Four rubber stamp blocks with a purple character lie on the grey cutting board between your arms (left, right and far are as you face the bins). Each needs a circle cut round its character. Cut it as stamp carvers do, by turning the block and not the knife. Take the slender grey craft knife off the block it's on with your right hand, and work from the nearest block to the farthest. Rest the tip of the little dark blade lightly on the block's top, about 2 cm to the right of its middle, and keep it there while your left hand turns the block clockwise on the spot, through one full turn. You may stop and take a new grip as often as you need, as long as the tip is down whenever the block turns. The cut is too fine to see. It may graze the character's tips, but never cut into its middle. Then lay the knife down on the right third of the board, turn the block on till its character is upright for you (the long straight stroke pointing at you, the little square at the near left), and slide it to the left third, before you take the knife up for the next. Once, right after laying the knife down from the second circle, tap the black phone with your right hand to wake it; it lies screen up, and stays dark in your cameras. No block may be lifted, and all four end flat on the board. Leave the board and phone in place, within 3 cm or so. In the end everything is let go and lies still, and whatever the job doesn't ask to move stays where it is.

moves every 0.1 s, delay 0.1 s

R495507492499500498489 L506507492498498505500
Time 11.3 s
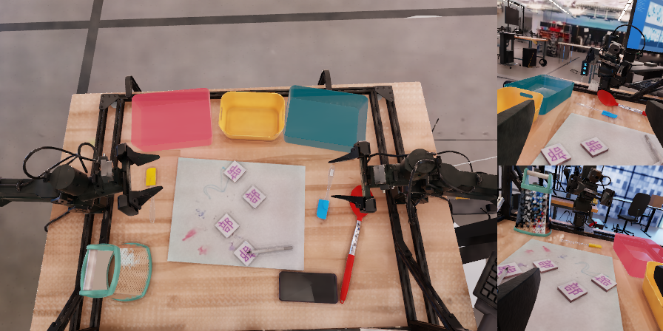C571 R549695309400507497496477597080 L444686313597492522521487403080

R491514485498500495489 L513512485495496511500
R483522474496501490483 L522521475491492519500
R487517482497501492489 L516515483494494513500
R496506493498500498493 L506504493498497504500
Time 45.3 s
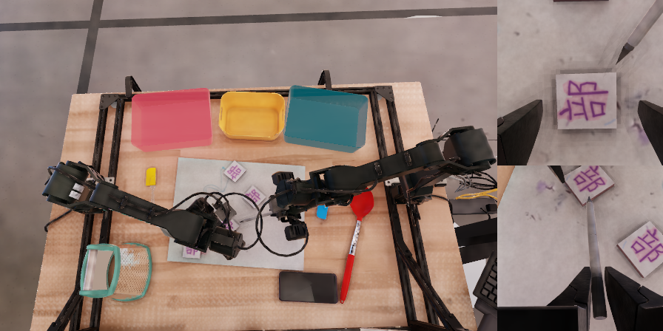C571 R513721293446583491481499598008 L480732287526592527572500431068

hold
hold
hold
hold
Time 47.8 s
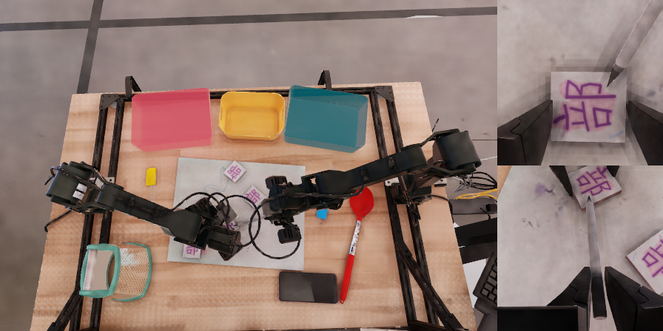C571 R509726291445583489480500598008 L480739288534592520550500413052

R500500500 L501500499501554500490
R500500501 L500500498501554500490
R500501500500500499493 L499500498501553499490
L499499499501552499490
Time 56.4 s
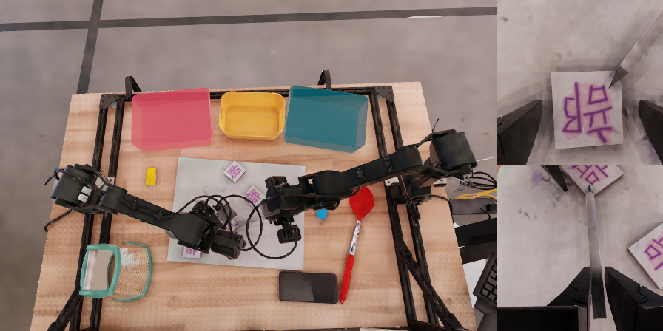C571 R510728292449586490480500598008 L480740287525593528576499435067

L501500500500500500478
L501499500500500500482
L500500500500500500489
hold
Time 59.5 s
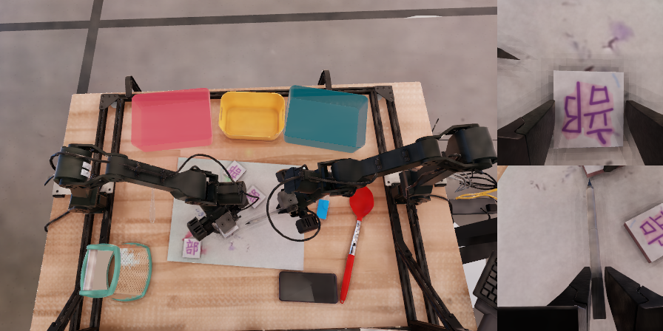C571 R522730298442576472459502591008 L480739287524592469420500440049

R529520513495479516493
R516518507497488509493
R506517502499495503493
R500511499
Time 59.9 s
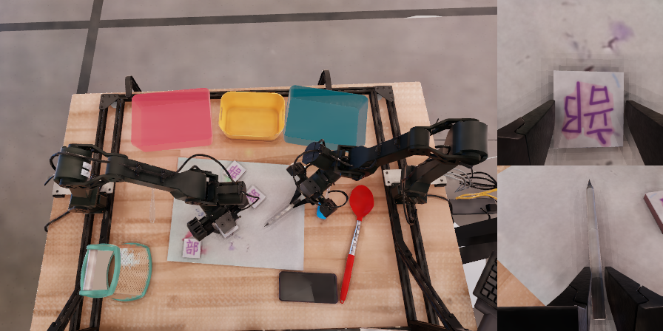C571 R529738301439566457442499581008 L480739287524592469420500440049

R499506500
R500502500
hold
hold
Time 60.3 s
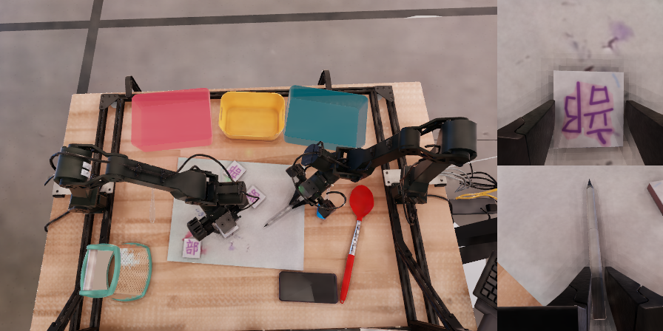C571 R529739301438566457442499581008 L480739287524592469420500440049

hold
R500500499500500500514
R500500499500500500512
R500500500500500500510
hold
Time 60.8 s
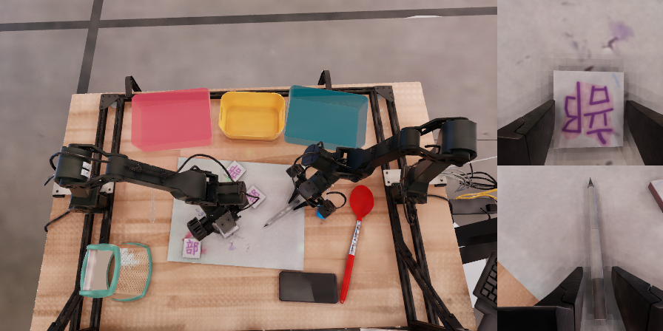C571 R529739301439566457442499581019 L480739287524592469420500440049

hold
hold
R500497500500500500505
R500494500500500500505
R500484498
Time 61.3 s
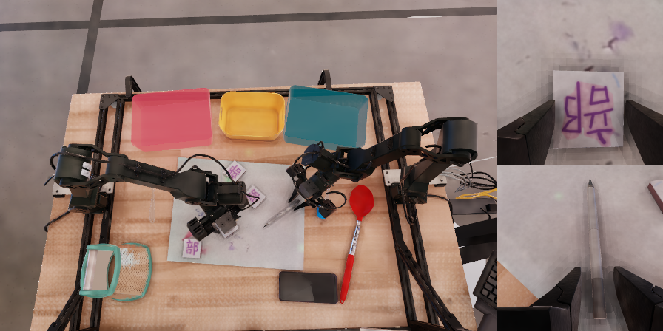C571 R530738301439566457442500581023 L480739287524592469420500440049

R500475496
R503479477501499498493
R505488459503498496493
R506495445504497495490
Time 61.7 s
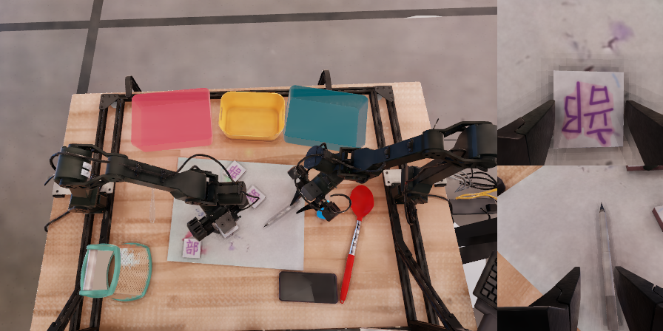C571 R531731293441569457440499580018 L480739287524592469420500440049

R506498441504497494494
R507498438503497494493
R507498438504498494500
R507499438504498494495
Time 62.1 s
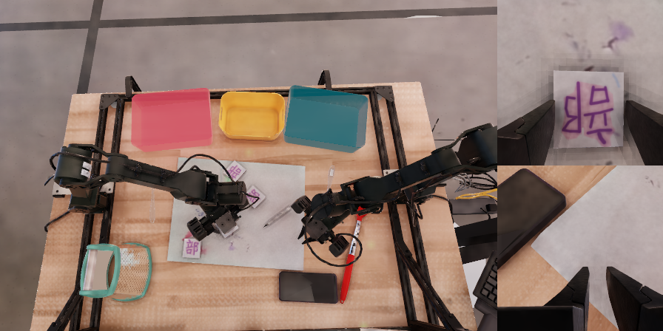C571 R534731268449576459437499577008 L480739287524592469420500440049

R507499438504497494500
R506502445503497495495
R504505452503498496500
R502510473502500497500
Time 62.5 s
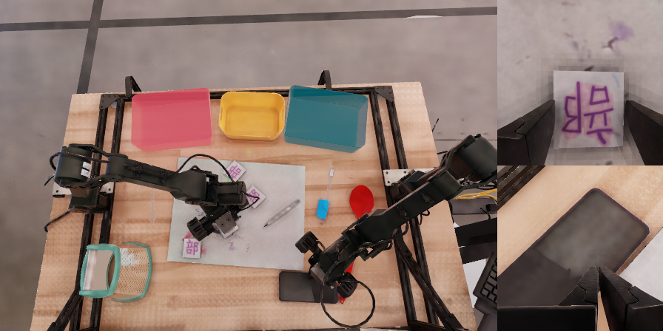C571 R538732246456581461433500575000 L480739287524592469420500440049

R500512489
R499509500
R499503500
hold
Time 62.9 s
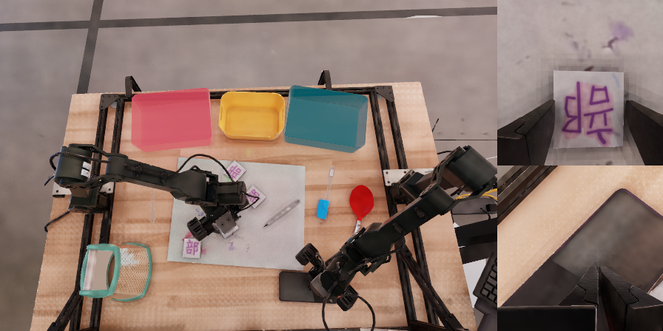C571 R538735244457582462434500575000 L480739287524592469420500440049

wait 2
R500502499
R500504499
R500503500
R500504500
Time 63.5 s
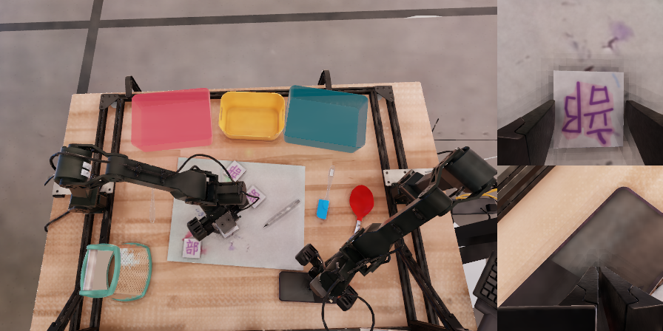C571 R538736243457582462434500575000 L480739287524592469420500440049

R500505500
R500503500
R500503501
R500504501
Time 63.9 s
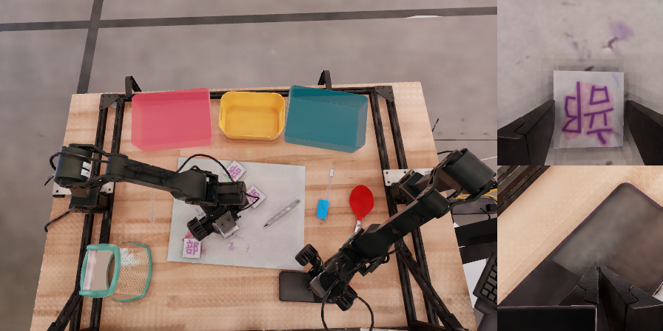C571 R538737243457582462434500575000 L480739287524592469420500440049

R500505501
R500504500
R500500500
R500500500
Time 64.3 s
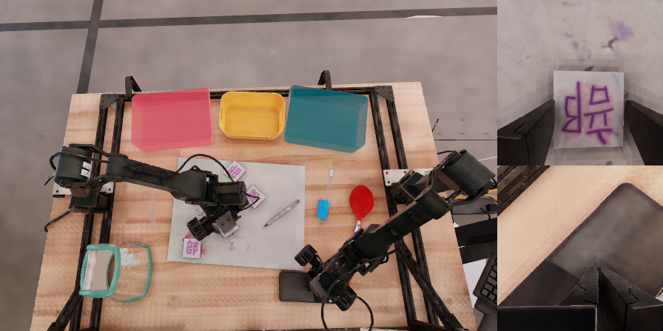C571 R538738243457582462434500575000 L480739287524592469420500440049

hold
hold
R501491501
R501481501
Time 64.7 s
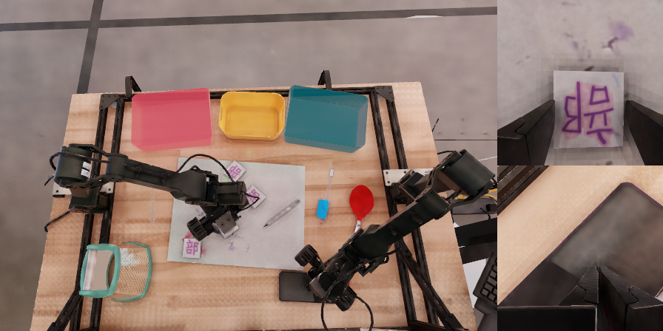C571 R538737243457582462434500575000 L480739287524592469420500440049

R500484500
R499494500
hold
hold
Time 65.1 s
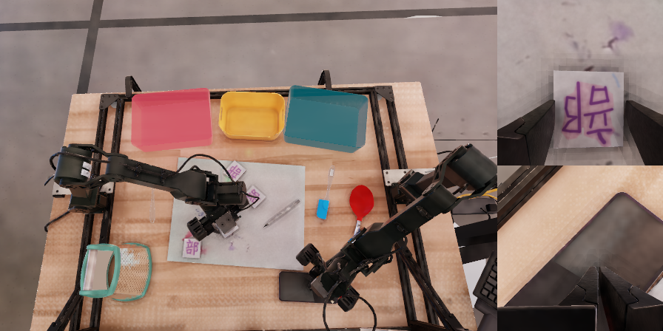C571 R538733243457582462434500575000 L480739287524592469420500440049

hold
R498499513498501503514 L499500500501510500500
R497499526496501505508 L499501500501520500500
R495499546494502508508 L500500499501533499500
R494498559493502511500 L500500499501540500500
R494498564492503512507 L500499500501536500500
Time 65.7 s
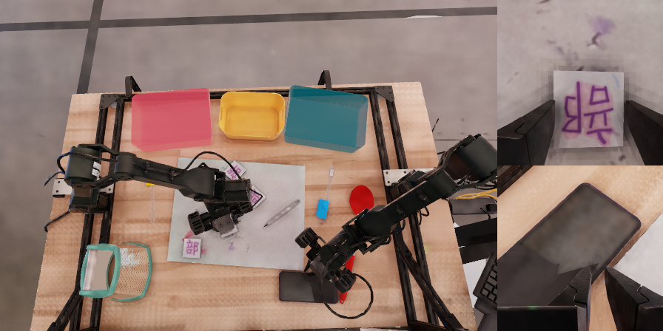C571 R536733260448574458436500577010 L480739287511592462403502476049

R494497564492503512506 L499500500500528500500
R494497564492503511509 L498501500500514500514
R494496563493503511506 L497500500500505500500
R495498561493502511506 L488501501500500500496
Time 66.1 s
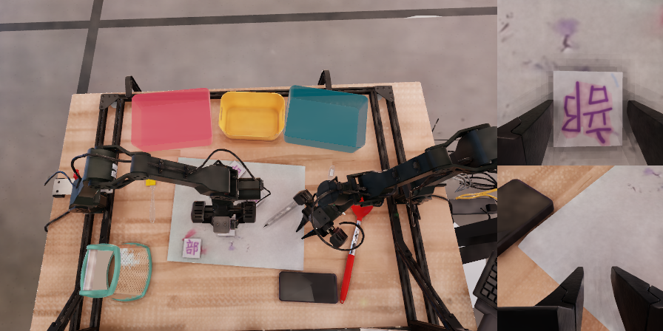C571 R532731285436560452440500580020 L479739287501592461400501500060

R496500558493502511500 L480501502500500500489
R497505538495501507500 L468502502500500500492
R498509518498501503500 L461502502
R499506505 L460502502
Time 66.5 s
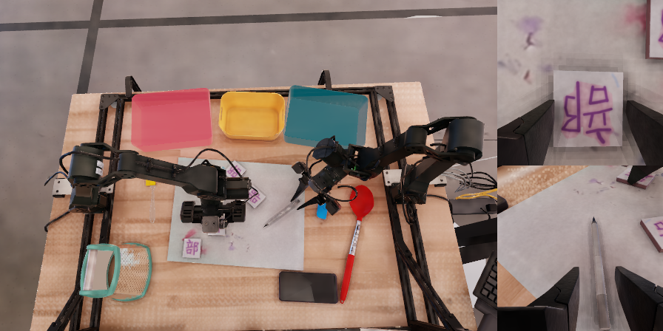C571 R530733301429549449442500581023 L468739287502592461400502500050

R500502502 L463501502
L473501502
L482501501
L492500501500500500515
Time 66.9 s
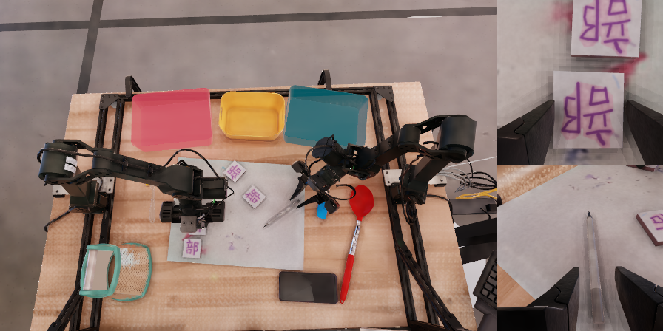C571 R530733301429549450442500582023 L457739288502592461400502500050

L497500500500500500515
L499500500500500500510
hold
hold
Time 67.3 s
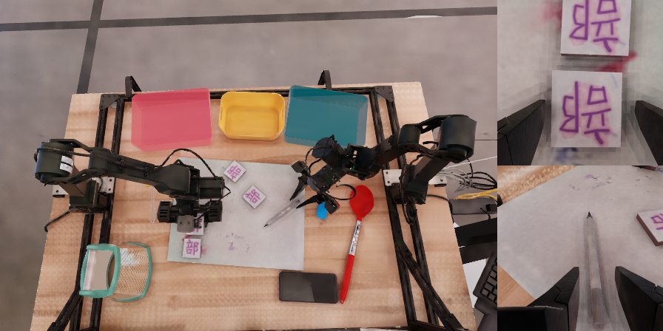C571 R530733301429549450442500582023 L456739288502592460400502500064

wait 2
L500494500
L500488500
L501483500
L499481500
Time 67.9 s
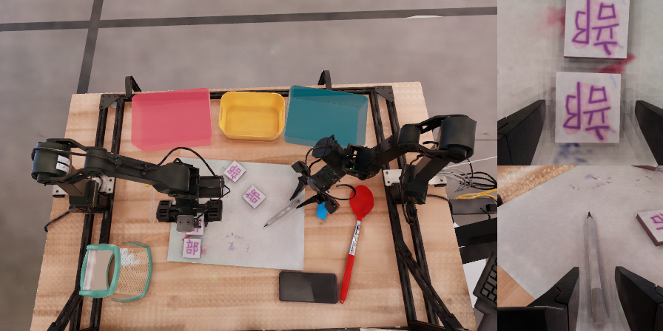C571 R530733301429549450442500582023 L456736288502592460400502500064

L499488500
L500495500
hold
hold
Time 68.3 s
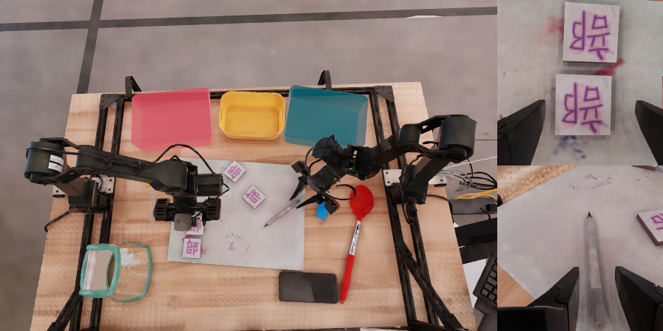C571 R530733301429549450442500582023 L456732288502592460400502500064

R498505499
R497511499
R496515499500499500500
R497516500
R498511500501499500482
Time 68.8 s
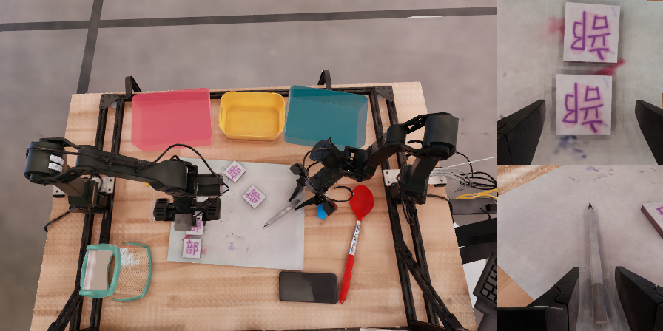C571 R529739301429549449442500581023 L456732288502592460400502500064

R499507500501500501482
R499503500500500500485
R500502500500500500493
R500501500500500499493
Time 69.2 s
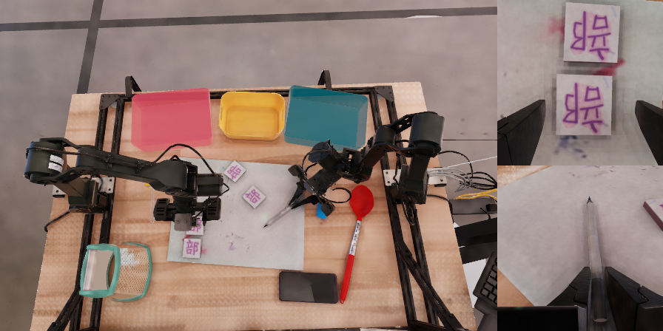C571 R529740301429548449441499581008 L456732288502592460400502500064

R501502500500500499493
R501502500
R501502500
R501502500
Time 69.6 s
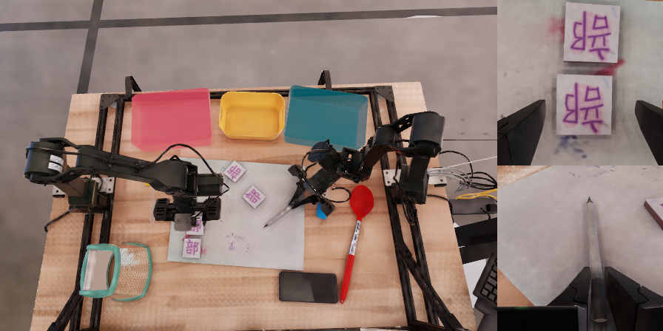C571 R529740301429548449441499581008 L456732288502592460400502500064

hold
R501502500
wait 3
R501502500
R501497500 L506500503500492500500
R502491500 L511500505500483500500
R503482505501505496493 L522500509499467501500
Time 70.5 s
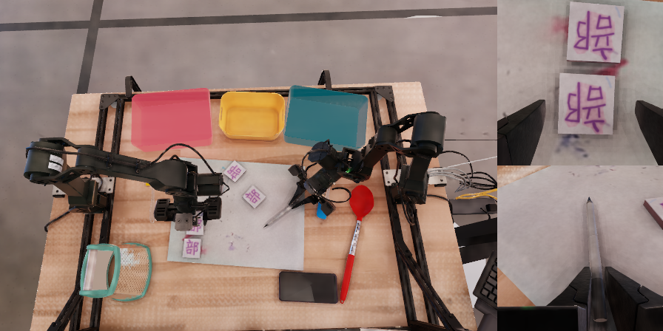C571 R529739301430549449441499581008 L458732289506592461401502490064

R503475508503508493493 L530500512499456501500
R506474515505514485493 L534499514499450500500
R508475521507519481493 L534499515499449500500
R510475524508522479493 L534499516499449500505
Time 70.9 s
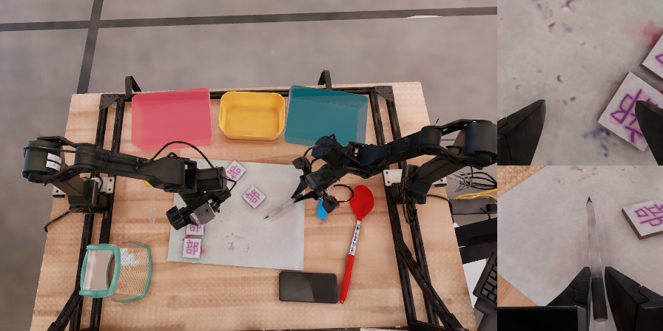C571 R531729306432565465456503590008 L470732294528592472427501432064

R510475524508522479493 L534499516499449500505
R507480518506517484493 L534499516499449500500
R505486512505511489493 L533499515499449500500
R502494506502505495493 L534499515499449500500
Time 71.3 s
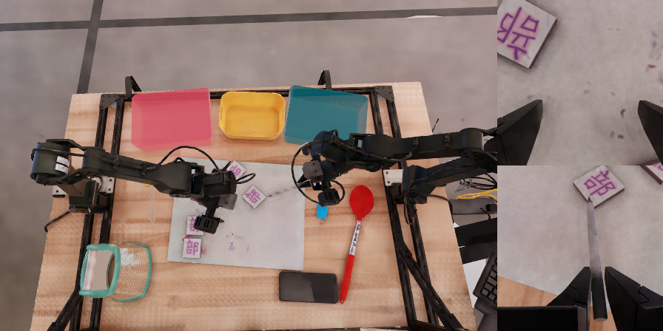C571 R534721314443582488479500598008 L484732300539592496489500401068

R500497502 L533499516499449500500
L532499516499450500500
L531499515499451500500
L524499511500462500500
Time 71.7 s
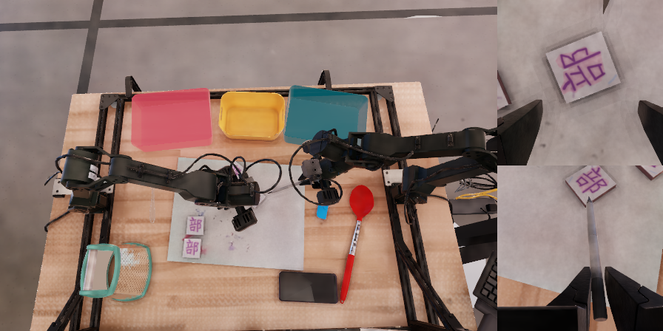C571 R534721314445582489480500598008 L497732307531593521556500417068

L516499508500474500500
L507501504500488500500
L503500501500496500500
hold
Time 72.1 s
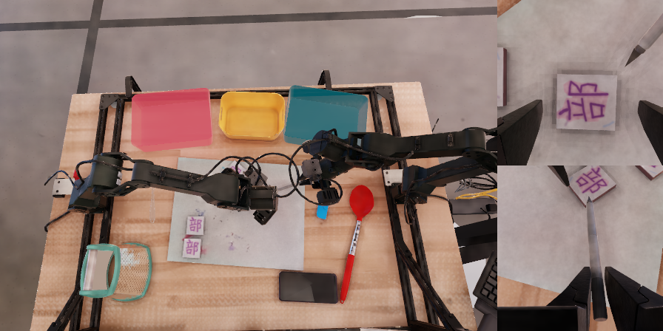C571 R534720314444582489480500598008 L501732309525593528574501433068

hold
hold
hold
R498502500 L500506501
R496504500 L501510500
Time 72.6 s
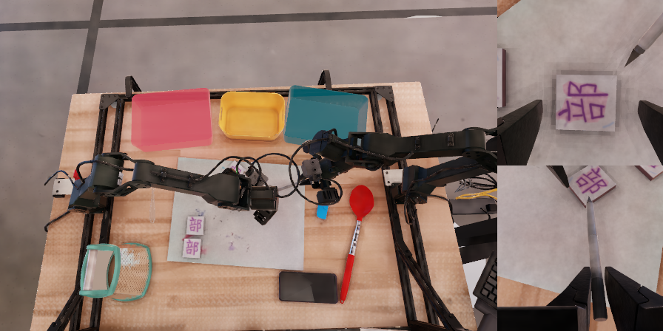C571 R534721314445582489480500598008 L501733309525593528574501432068

R492506499 L500516499500500500495
R490508498 L501517499500500499495
R490509498 L500512500
R492509499 L500506501
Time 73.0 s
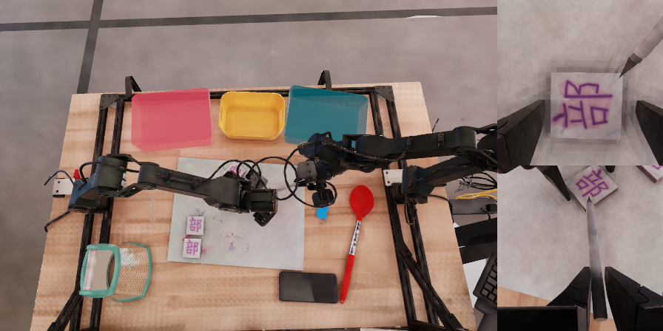C571 R531724314444582489480500598008 L501739309526592528574500432064

R495507500 L500501501500500500481
R498506501 L500500500500500500481
R500506500 L500501500500500501487
R501505500 L500500500500500500492
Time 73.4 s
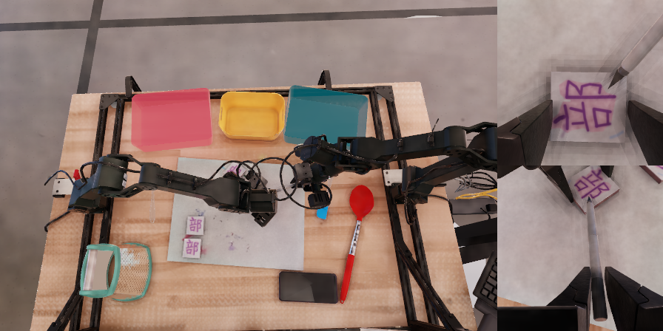C571 R529726313444582489480500598008 L501739309525592528574501432052

R501503500 L500500500500500500493
R501504500 L499501500500500500493
hold
hold
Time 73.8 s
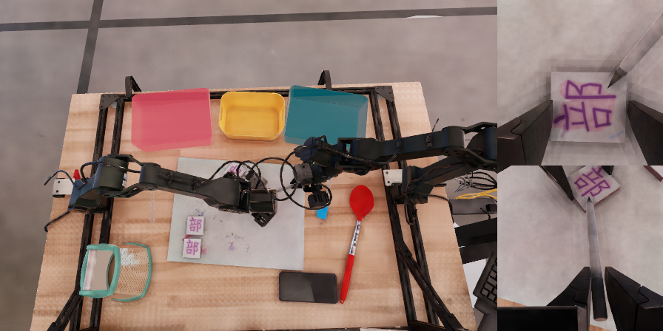C571 R529727313444582489480500598008 L501739309526592529574501432052

hold
hold
R502501500 L500500500500512500490
R502501500 L500500500500524500490
R502501500 L501500500501540501490
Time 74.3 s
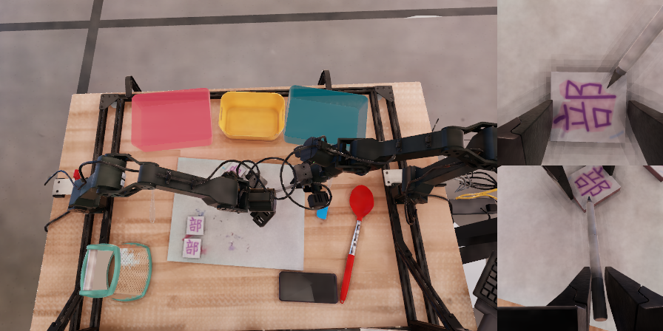C571 R529727313444582489480500598008 L501739309530592524562501422052

L501499499501550500490
R501500501501501499493 L500499499501554500490
R500500500 L500499499501554500490
L501499499501554500490
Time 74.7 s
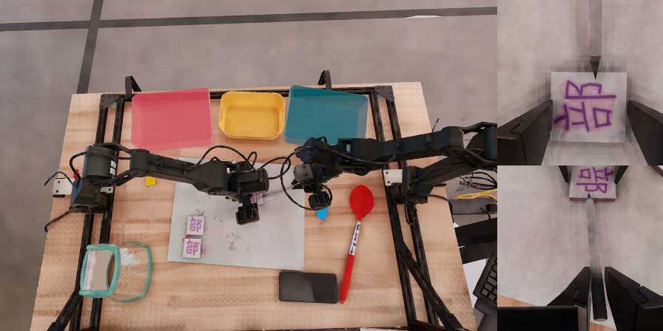C571 R530727313445583489480500598008 L501739309538593499497500400052

L501498499501554499490
L501498498501545499490
L500499499501534500490
L501499499500517500519
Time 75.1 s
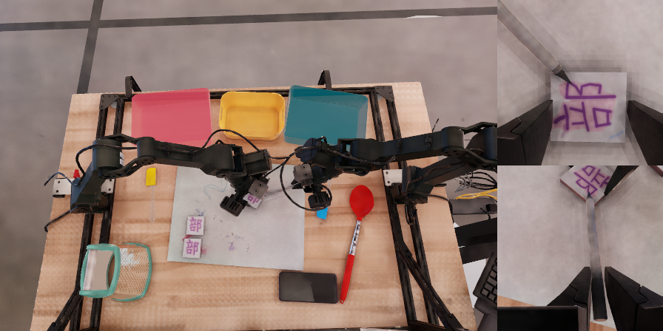C571 R530727313445583489480499598008 L501739309530592477438500422052

L501499500500506500519
L501495500500488499514
L501491500500476499500
L500493500499459500500
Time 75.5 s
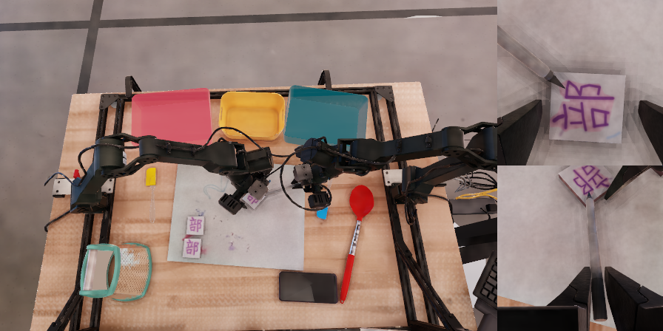C571 R530727314445583490481499598008 L501738308533592480447500415069

L501494501498450500500
L500497501498445499500
R500500500 L500498501499445499500
L500502501499445500500
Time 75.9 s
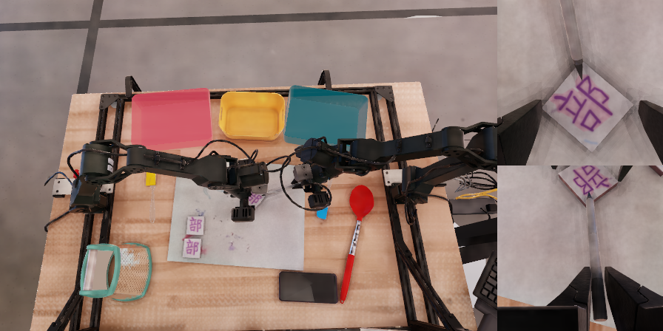C571 R530727314445583490481499598008 L501736308538592506516500401069

L501504501499445500500
R500501500 L501506501500455499500
L501507501500465499500
L501504501500483500492
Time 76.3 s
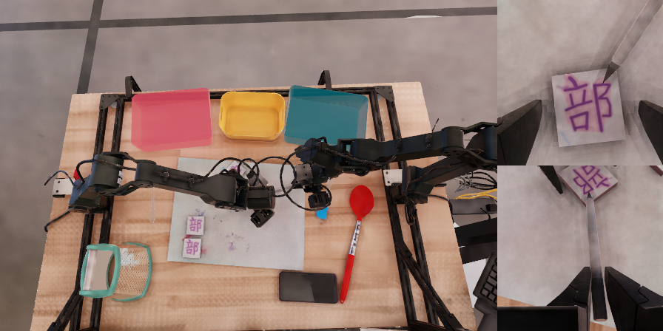C571 R530728314445583490481499598008 L501739309526593528571501430069

L501500501500495500492
L500500500500501500478
L500500500500500500482
L500499500500499500489
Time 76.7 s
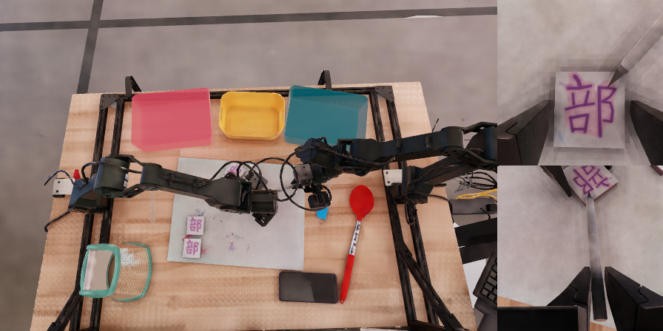C571 R530728314445583490481499598008 L501740309524593529575501433049

L501499500500500499495
hold
hold
L500499500500512500506
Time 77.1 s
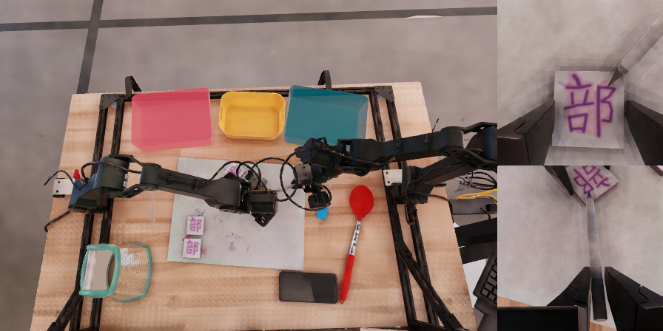C571 R530728314445583490481499598008 L501740309525593529575501434049

R501501500500500499493 L501499500500524500500
L501500500501540500500
L500499499501550500500
L500499499502555500500
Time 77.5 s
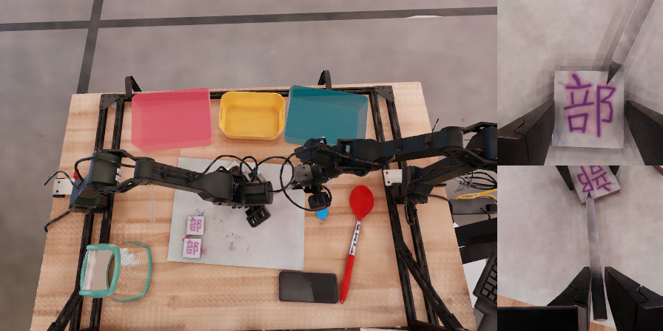C571 R530728313445583489480500598008 L501740309535593514535501406049

L500499500501555500500
R501501500 L500499499501555500500
R500501500500500499493 L501498499501555499500
L500499499501545499500
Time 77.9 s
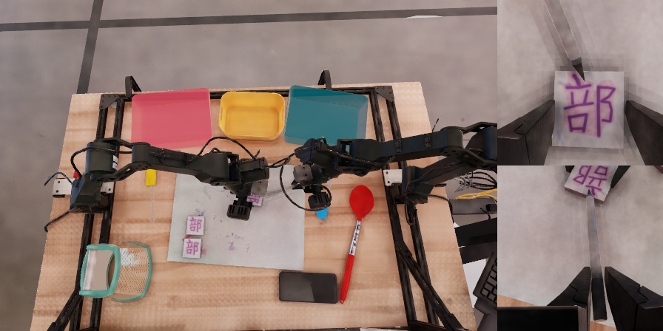C571 R530728313446583489480500598008 L501739309535593485460500408049

L500500499500535500500
L500500499500518500500
L500500499500506500500
hold
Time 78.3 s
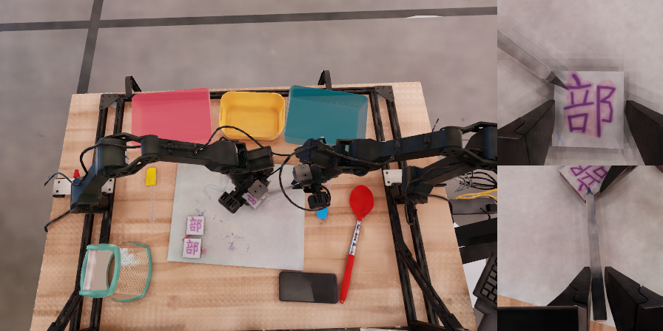C571 R530728314446584490481499598008 L501739309529592475434500425049

hold
hold
hold
L500500500500500500522
